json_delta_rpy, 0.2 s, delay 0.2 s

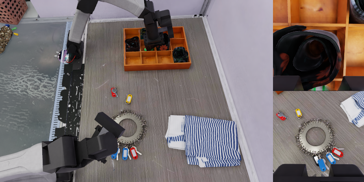R 191 -231 139, 37 42 -83, 75 -67 -1, 10. L 398 302 27, 23 -1 -97, -3 -100 0, 19. Camera 291 -361 832, 3 45 -89, 100 -7 0

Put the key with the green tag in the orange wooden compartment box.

{"right": {"grip": 0.16}, "left": {"position": {"x": -0.5, "y": 0.1, "z": -0.4}, "grip": 0.00}}
